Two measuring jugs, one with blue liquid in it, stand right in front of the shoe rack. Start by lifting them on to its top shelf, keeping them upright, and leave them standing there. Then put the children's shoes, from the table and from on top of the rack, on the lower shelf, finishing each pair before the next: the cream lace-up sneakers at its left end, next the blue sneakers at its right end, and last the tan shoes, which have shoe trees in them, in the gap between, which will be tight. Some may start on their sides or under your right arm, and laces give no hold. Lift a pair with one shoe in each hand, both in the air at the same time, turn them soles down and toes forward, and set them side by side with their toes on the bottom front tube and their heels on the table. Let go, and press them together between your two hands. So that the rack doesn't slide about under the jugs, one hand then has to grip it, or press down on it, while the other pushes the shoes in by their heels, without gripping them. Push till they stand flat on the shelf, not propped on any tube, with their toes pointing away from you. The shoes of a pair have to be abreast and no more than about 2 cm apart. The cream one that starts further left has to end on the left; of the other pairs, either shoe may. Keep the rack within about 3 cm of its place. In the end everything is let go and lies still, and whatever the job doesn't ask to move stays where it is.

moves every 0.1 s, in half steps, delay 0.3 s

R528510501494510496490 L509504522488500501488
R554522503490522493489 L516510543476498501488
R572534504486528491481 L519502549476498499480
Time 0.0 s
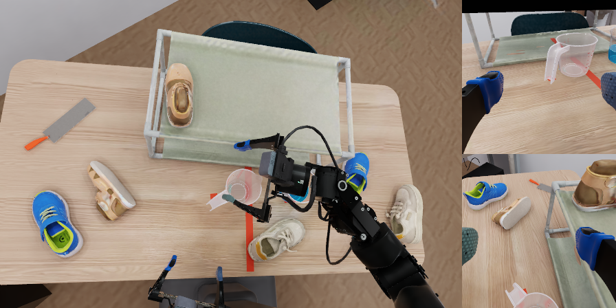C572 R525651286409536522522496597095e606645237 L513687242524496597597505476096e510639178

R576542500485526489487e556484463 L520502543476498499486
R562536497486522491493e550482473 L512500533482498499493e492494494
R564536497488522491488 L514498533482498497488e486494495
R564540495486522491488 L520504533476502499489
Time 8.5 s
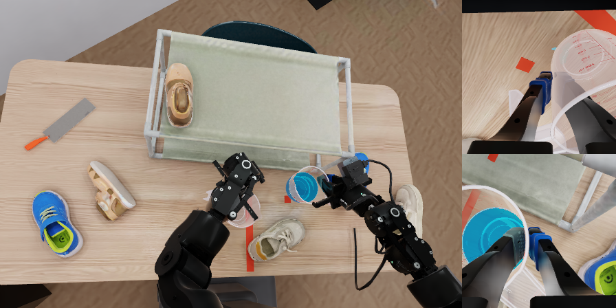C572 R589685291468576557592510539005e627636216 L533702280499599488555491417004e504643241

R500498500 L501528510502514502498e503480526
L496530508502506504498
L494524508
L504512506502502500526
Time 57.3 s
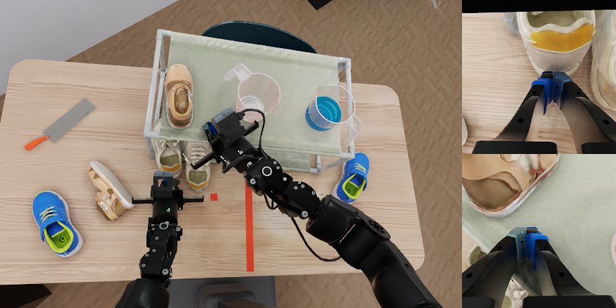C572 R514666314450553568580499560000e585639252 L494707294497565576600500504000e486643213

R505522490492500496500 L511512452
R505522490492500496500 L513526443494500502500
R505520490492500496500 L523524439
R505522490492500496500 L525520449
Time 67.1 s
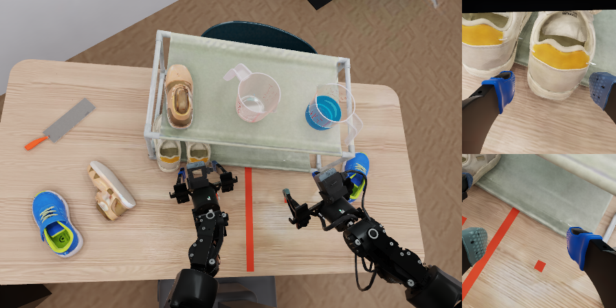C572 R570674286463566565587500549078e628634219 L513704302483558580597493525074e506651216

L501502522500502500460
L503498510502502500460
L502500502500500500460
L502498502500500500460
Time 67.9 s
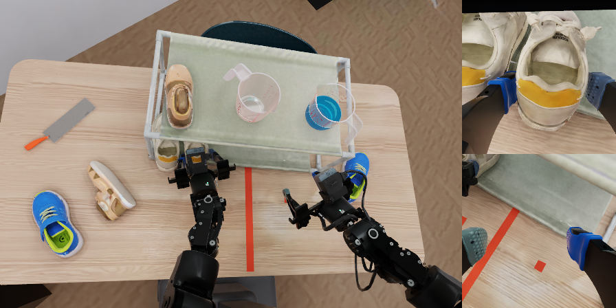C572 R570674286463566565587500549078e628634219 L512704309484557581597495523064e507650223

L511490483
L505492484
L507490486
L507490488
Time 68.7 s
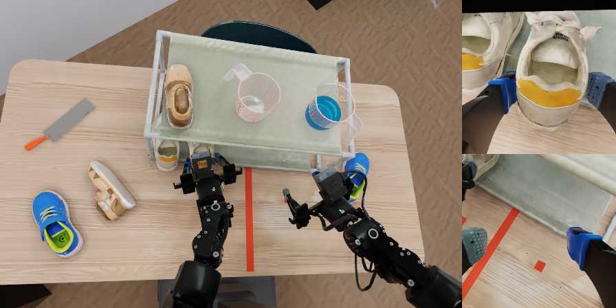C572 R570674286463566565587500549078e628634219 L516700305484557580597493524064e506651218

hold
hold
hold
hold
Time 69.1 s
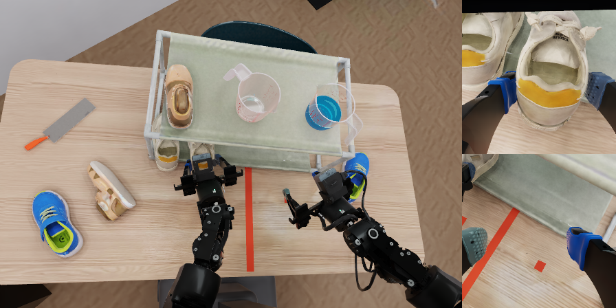C572 R570674286463566565587500549078e628634219 L516700304484557580597494524064e506651217

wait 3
L502500496504502500490
L502500492508502500490
L503504484508504500490
L501508480506504500490
L502508462510504503490
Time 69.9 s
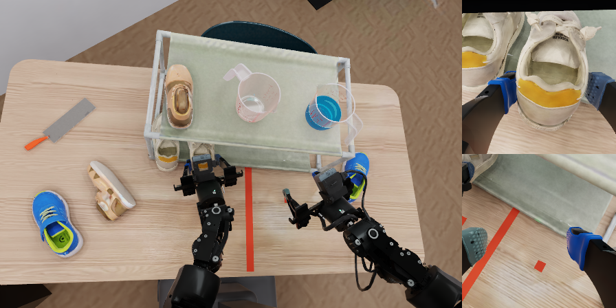C572 R570674286463566565587500549078e628634219 L516699304484554583597494523064e506651216

L503506446514506503490
L506506426516508503490
L504506418518508505490
L506506432512508505490
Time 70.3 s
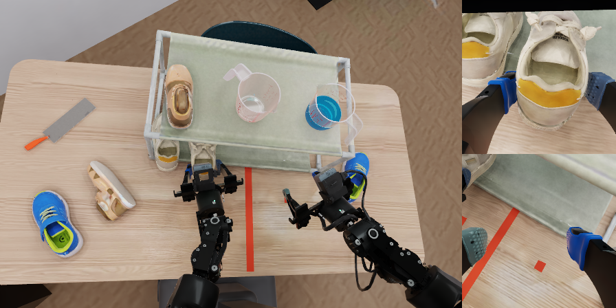C572 R570674286463566565587500549078e628634219 L517698298487546588598493519064e505651210

L505524452504506502490
L502532470506504500490
R510504497498502498500 L501538486
R520506493496504498500 L502540496
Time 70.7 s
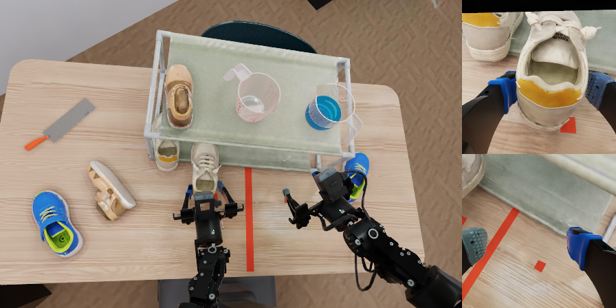C572 R570674286463566565587500549078e629634219 L518699286490536593599494512064e505650202

R525506489494506498500 L504516508500498498522
R525508487494506498500 L502502508500498498522
R521508489494504498500 L502472494500498498519
R519508489496502496500 L503446480
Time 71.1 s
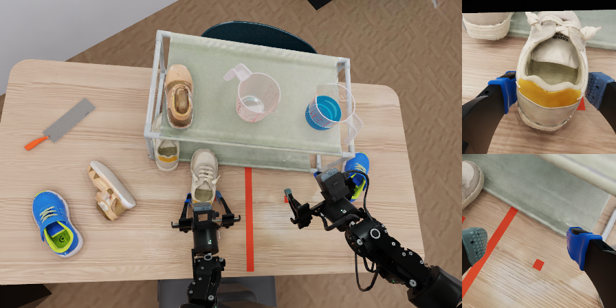C572 R572674285464567565588500548078e629633218 L517706283491535593599496511065e506650202

R512506493 L501460478
R513506491496502498500 L479480477490500497500
R517504491 L463480482486498493500
R517504491496504498500 L440474495486496491496
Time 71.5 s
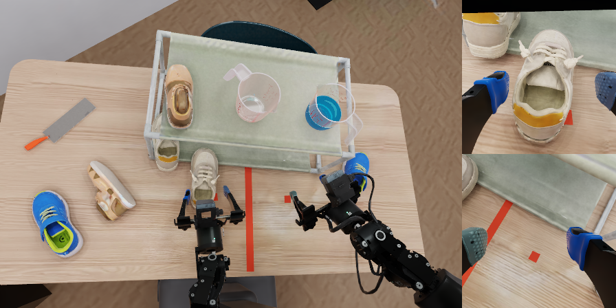C572 R575675284467569564589500546078e631631217 L518697284491532594599493512085e504649199

R517506491 L424490502481494489500
R513506491 L419494508481494489500
R517506491496502498500 L429504522480492491500
R517506491494504498500 L440516529478492493500
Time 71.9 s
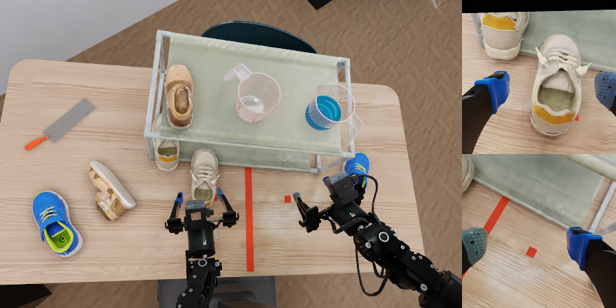C572 R577675283468570564589500545078e632630216 L512693282492540591598489513083e498646195

R515506491 L456514532484494493500
R515508491 L472514531488494495495
R517508491496502498500 L485522525488496497495
R516508493494502496500 L493522524488496495500
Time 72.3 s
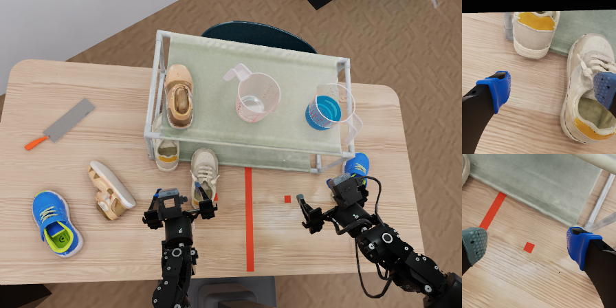C572 R579675282470571563590500543078e633628216 L499695286492554584597484519082e492644198

R512508495496502496500 L495518522490496495500
R510506495 L501514518492496496500
R510506495496502498500 L501514512492498496500
R510506495 L501514512492498496500
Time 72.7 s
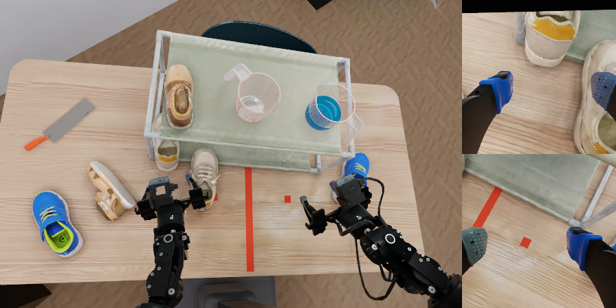C572 R581676281471573562590500543078e634627215 L496698291490559580596485523077e491645203

R510506497 L499516510492496496500
R508506496 L501516512492496496500
R508506494 L504512506494498496500
R504504496 L504506504
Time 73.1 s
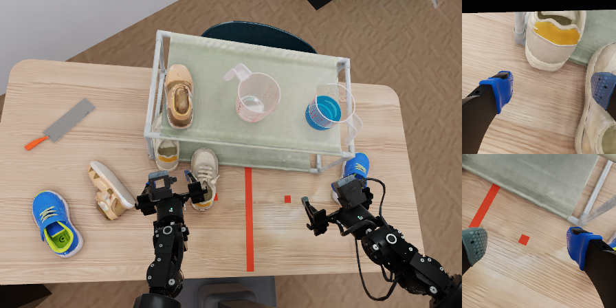C572 R582676281472573562591500542078e634626215 L495700293490562578596485524077e492646206

R504504496 L504504500
R504504498 L504506498
R504504496 L504506498
R502504498 L504506498
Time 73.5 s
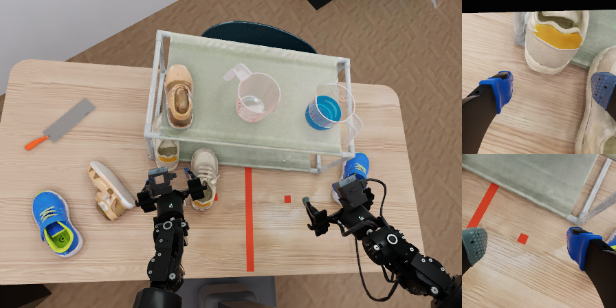C572 R583676281472574562591499542078e635626215 L495701294490564576596485525077e492646208

L502504498
hold
hold
hold
L495502520500502502500
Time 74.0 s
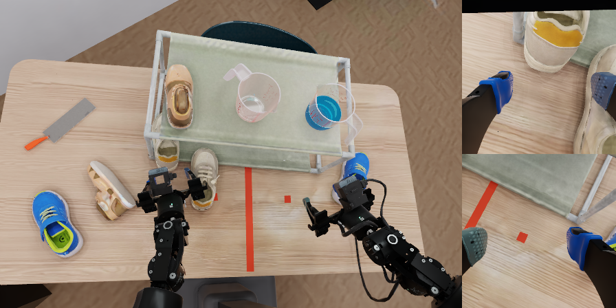C572 R583677280472574561591499542078e635626215 L496701294490565576595484526077e492647209

L492506542
L489502559500502502500
L491498566
L493494558504502502500
L495496548
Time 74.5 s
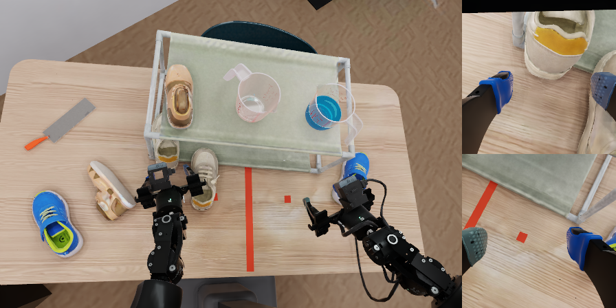C572 R584677280473574561591499542078e635626215 L494704299490566575596485525077e493647213

L499496528502502502460
L499496514502500502460
L500496504502500500460
L500496502502500500460
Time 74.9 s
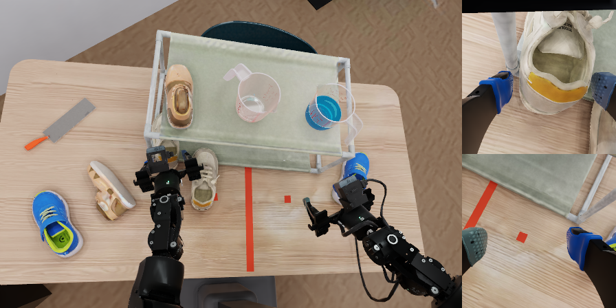C572 R584677280473574561591499542078e635626215 L493704307491566575596486525064e494647221

L500496502500500500460
L503490490
L505484480
L507488480
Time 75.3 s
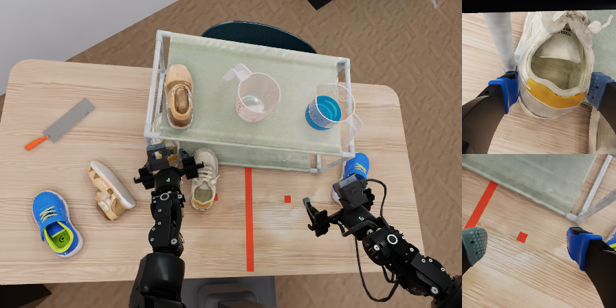C572 R583677280472574561591499542078e635626215 L493704307491566575596486524064e495647221

L497494478
L497490482
L499488484
L497490486
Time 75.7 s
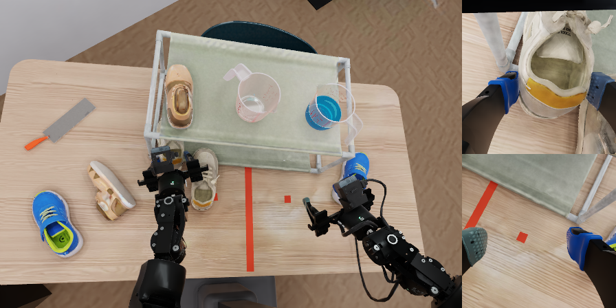C572 R583677280472574561591499542078e635626215 L496702305492566575596485523064e494647219

L497490486
L497490486
L497490488
L496494494
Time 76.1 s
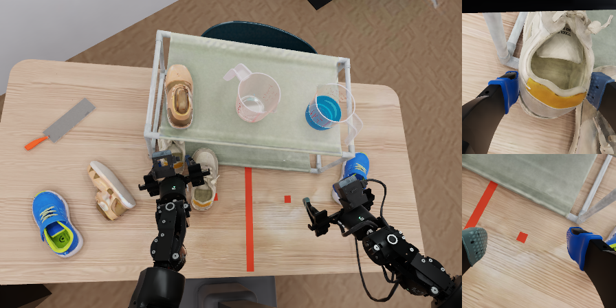C572 R583677280472574561591499542078e635626215 L497700302492566575596485523064e493647216

L494496498
L492496500
L494496500
L494496500
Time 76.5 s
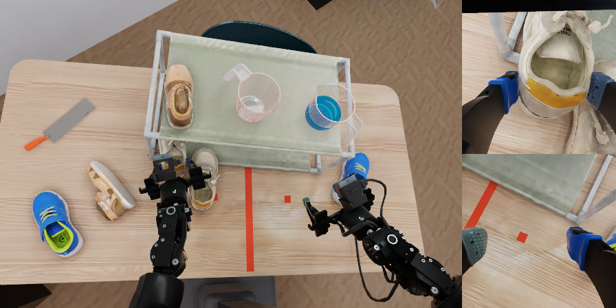C572 R583677280472574561591499542078e635626215 L498699300492566575596485523064e493647214

L494496502
L494496502
L496498500
hold
hold
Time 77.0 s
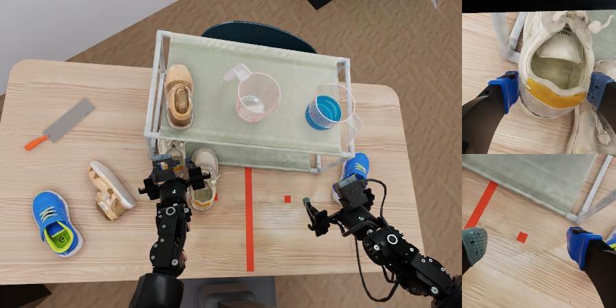C572 R583677280472574561591499542078e635626215 L497699300492566575596485523064e492647213

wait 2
L500498498504502500490
L502498492506504498490
L503502486506506498490
L503502482506508498490
L504504466510510497490
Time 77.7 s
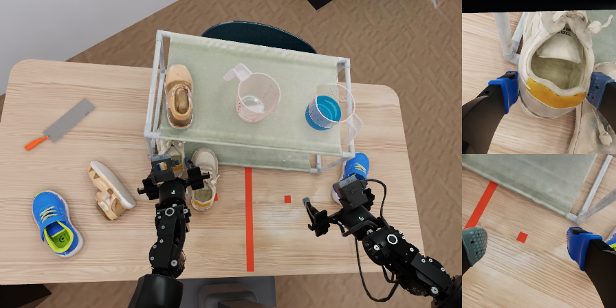C572 R583677280472574561591499542078e635626215 L497699300492564576596485523064e492647213

L505508452512514495490
L500514430510514495490
L492512419512512495490
L491510437508508496490
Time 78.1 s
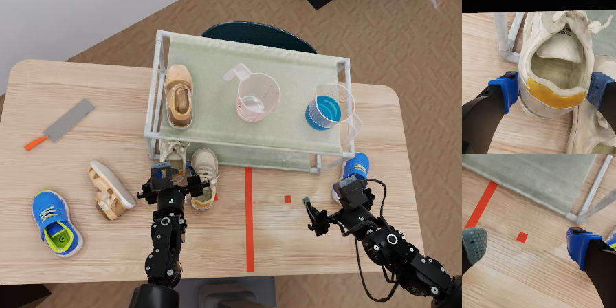C572 R583677280472574561591499542078e635626215 L498698297499558581597481515064e491646208

L492528458
L497534476502502500490
L501538486
L506538496
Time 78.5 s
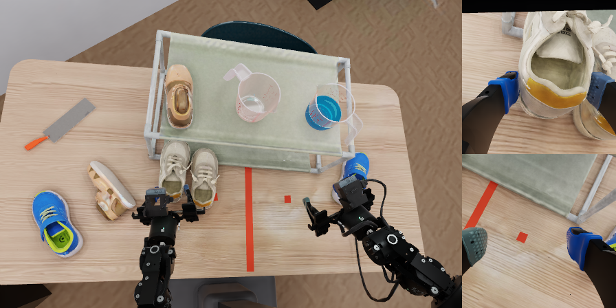C572 R583677280472574561591499542078e635626215 L497700285506552585597477507064e489643200

L510520505502502498522
L508504506502502498522
L510500505502502498519
L508504498
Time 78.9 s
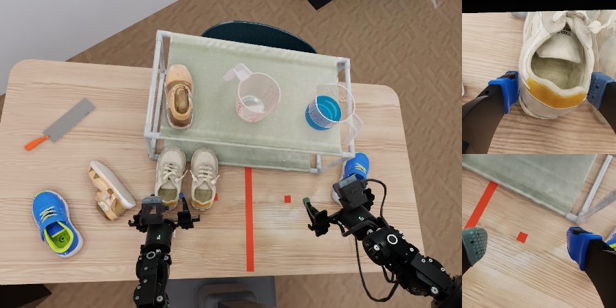C572 R583677280472574561591499542078e635626215 L495706282506552585597478507065e490644201

L508504498
L508504498
L506504498
L500480492
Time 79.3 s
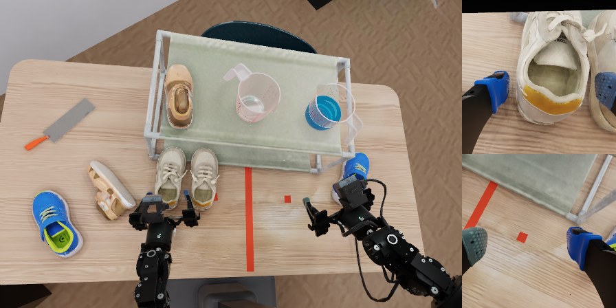C572 R583677280472574561591499542078e635626215 L495706283506550586597478506085e490644201

L497462488502502498500
L495466486
L483476483502500498500
L485478485
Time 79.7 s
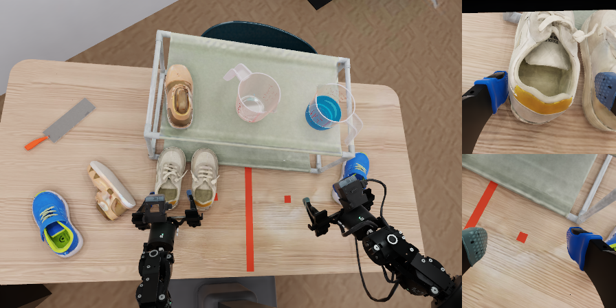C572 R583677280472574561591499542078e635626215 L498702283509549587597476504085e489644200

L483476487502500500500
L487480489
L487486489502500500500
L488486491
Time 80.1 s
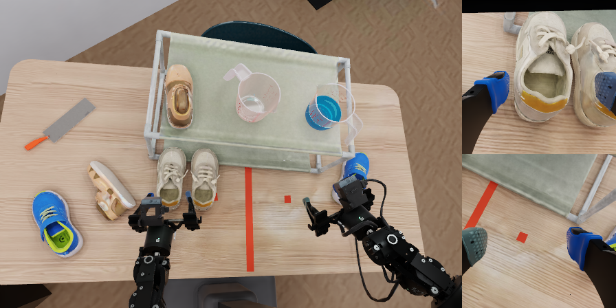C572 R583677280472574561591499542078e635626215 L496698281510547588597474503085e487641196

L488488491500500498500
L488486493
L488488491502500500500
L492492494
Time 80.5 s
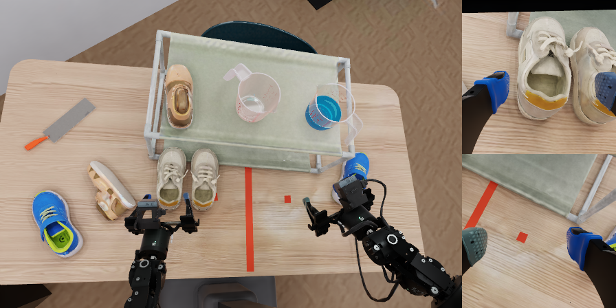C572 R583677280472574561591499542078e635626215 L495695280511546588596473502085e485639194

L494498496
L494500498
L494500498
L494498498
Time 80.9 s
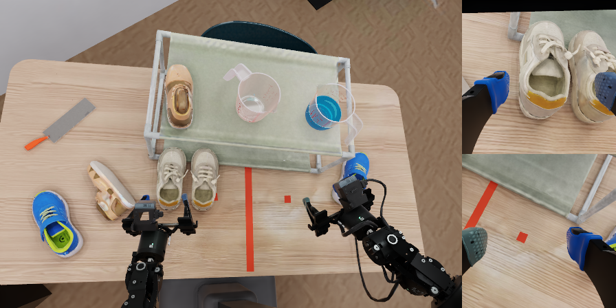C572 R583677280472574561591499542078e635626215 L494693279511545588596473502085e484638193

L494498498
L496500500
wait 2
R482516507500500502483 L486506507492512502487
R463534516500496506483 L471514516484526505487
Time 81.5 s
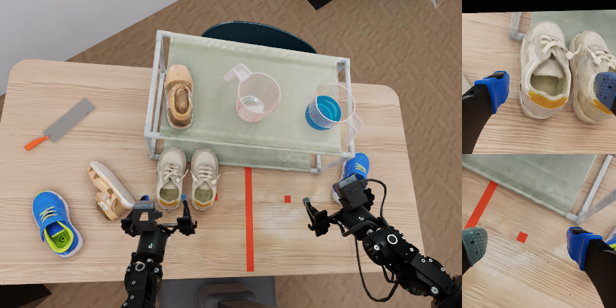C572 R583677280472574561591499542078e634626215 L494693279511545588596473502085e484638193

R445544521499494510467 L455514526481528511475
R440544527501496510476 L454508532485524511482
R449534521502496508487 L467506526490518507490
R447532521502496508478 L469506524490516507480
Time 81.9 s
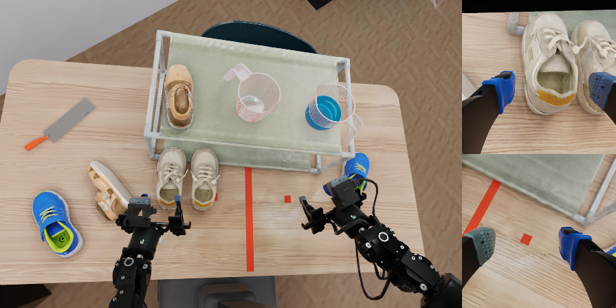C572 R580682281470574560590501543057e631631216 L491695280520552583596474493069e481637197

R443538523502496506479 L473508523488518507481
R437542521502496508488 L469508524487518509489
R431536518502494508488 L477508525487516511485
R429534518500494506489 L485510525485516511486
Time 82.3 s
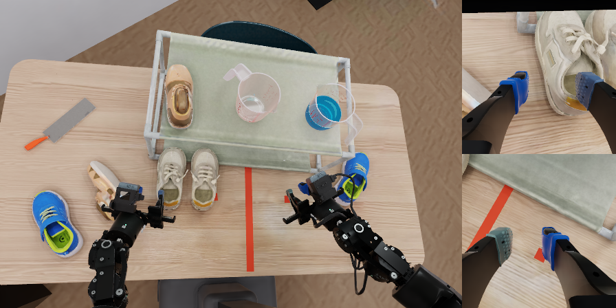C572 R570691285466573559589505546019e622640220 L484698283530562573595477481038e477635206

R425532518500494506500 L493510526485516509492
R449516513502496506500 L493504520494508506500
R445510509500496506496 L501504518494508508490
R437514509500496504500 L511516513485514509490e498494536
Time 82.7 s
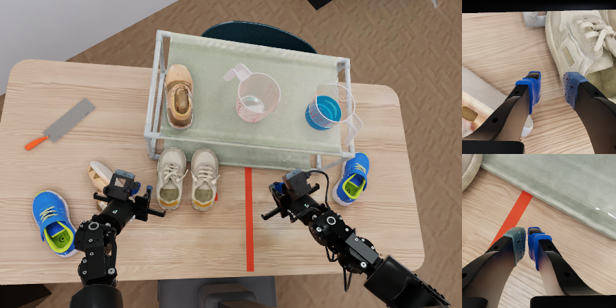C572 R559698288462572558587507549005e614646223 L480700286532570563594480474024e476635212

R419516508500494504500 L513516517483516509494e502494546
R444506507502494504500 L507504518492510506500
R444510507502494504500 L507508520492508508494
R440520507500496504500 L517524513483512511494
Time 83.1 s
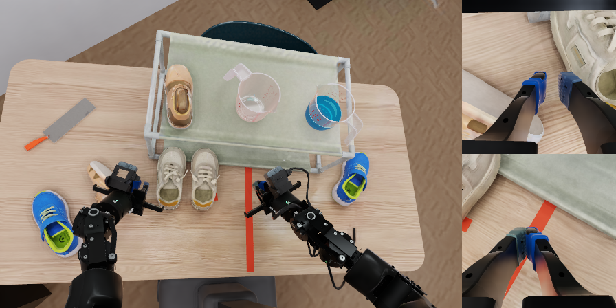C572 R549703289458572556586510551000e605649227 L480703287532578554593483468014e476635218

R426522502498494504500 L523526515483514511500
R436530505500494504500 L527536521488514507496
R450544505502496504500 L525554517490512507500
R458530504 L531538514494506504500
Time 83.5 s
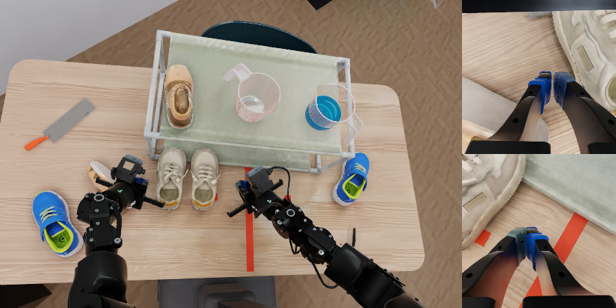C572 R538707290455571554584512553000e596650230 L481706289530585544592486464005e478635225

R454506502 L539508514
R450488507 L535496512
R454490506 L530500500
R470492504 L518504495e494496496
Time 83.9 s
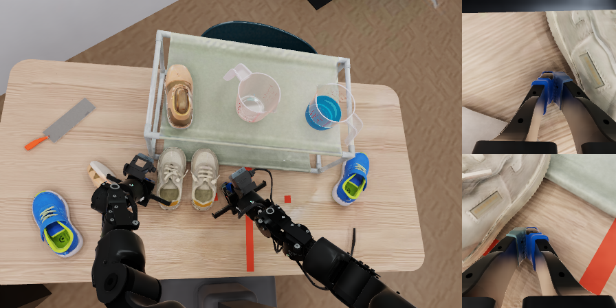C572 R528713290453571553582514555000e584650233 L485714292528588537591488460000e484637234

R480488505 L512502495e494494502
R488488505 L508502496
R488488505 L510500501
R496488506 L500500502
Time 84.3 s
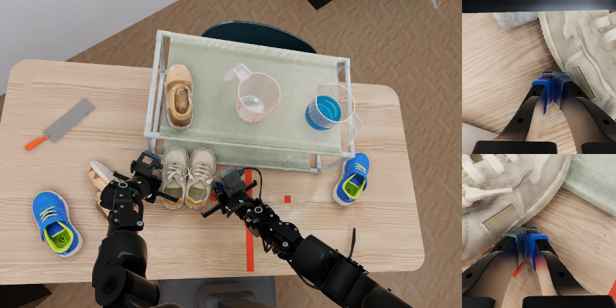C572 R525714290455572553583513554000e580649234 L487714292527588538591488461000e484637233

R506488504 L492500502
R516472503 L484484499502500498500
R528464497502498500500 L476470497506498500500
R526450507506498500500e560500501 L480464495512496499500
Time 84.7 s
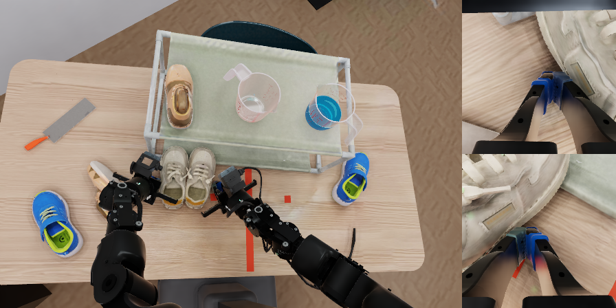C572 R525713290454571553583513554000e581649234 L487714291528588537591487460000e483636233

R521446517508498498500e550494511 L479470485514492501500
R511440525510496499500 L487476481512490501500
R500432532514498501500 L491476479512490501500
R491432528512500501500 L493474482514490499500
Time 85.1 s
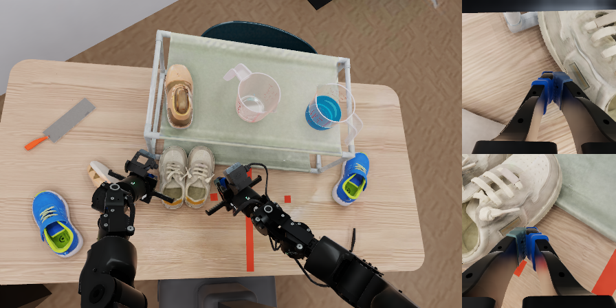C572 R526703291450568554581514558000e588650234 L485708292529585544591489461000e478634228

R487438523510500501500 L493476484514492499500
R481436517510498501500 L495482480512492501500
R477434513508498500500 L499480478512492501500e480478467
R474432509508498500500 L505482476512492499500e482478469
